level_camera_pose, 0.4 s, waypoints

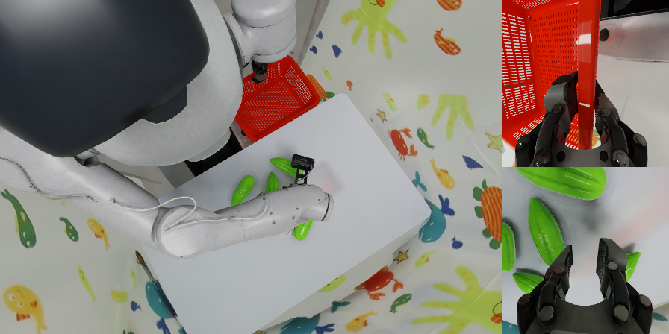R 151 876 54, 1 98 20, 97 4 -24, 32. L 25 1005 543, -15 78 -61, -50 47 72, 12. Camera 958, 0 99 16, 100 0 0
R538719264501598520597504476032 L506751386485578439450547572012

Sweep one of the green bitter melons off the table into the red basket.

R538719265501598520597504476032 L506751385485578439450547572000
